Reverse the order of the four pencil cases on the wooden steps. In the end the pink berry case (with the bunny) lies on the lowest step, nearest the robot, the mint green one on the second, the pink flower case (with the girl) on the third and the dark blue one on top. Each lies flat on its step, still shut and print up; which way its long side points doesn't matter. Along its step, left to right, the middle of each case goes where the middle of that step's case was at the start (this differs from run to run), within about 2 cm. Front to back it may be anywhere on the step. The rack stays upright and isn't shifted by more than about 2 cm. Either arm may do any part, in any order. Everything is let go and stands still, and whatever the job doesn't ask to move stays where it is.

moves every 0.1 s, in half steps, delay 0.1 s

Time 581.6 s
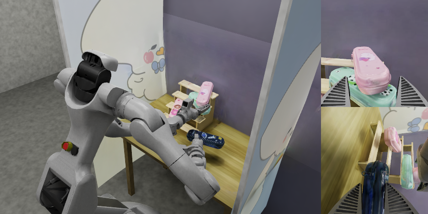C534 R551767572512535593503406535047e526697417 L562737624558509581582497442103e431707541 E500530

L508494506502500499493
L506494501502500499486
L503496497500500500486e502496509
L502496499500500500486
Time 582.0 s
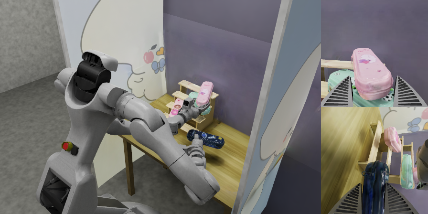C534 R551767572512535593503406535047e526697417 L563737626557508582582498443086e433705544 E500530

L500494503502500499486
L500498500500500500486
L502498499500500500486
L502498499500500500493
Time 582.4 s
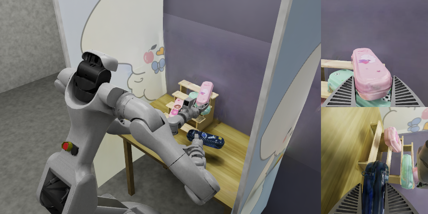C534 R551767572512535593503406535047e526697417 L563736626557508582582497443077e434705544 E500530

L502498499500500500493
L500498500500500500493
L500498500
L502496499498500504490
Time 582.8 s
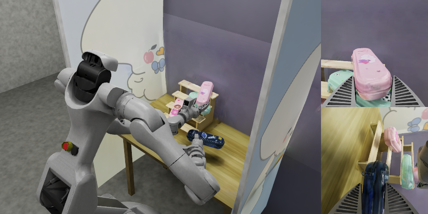C534 R551767572512535593503406535047e526697417 L563736626557508582582497443076e434705544 E500530

L502494499497500505490
L499494498495500504490
L497498500494500505490e489502512
L498498501494500505490e490498516
